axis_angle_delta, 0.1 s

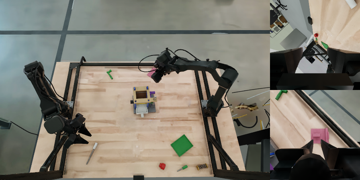R 270 -135 72, 31 40 -86, 76 -64 -2, 20. L -182 265 163, -43 -79 -44, 74 -3 -67, 51. Camera -302 28 1027, 42 -1 -91, 0 -100 1

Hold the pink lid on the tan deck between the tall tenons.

right position: 0.4 0.5 -1.1; rotation: -1.00 -0.02 -0.02 0.3; gripper: 4.8
left position: 0.0 0.0 0.0; gripper: 5.2
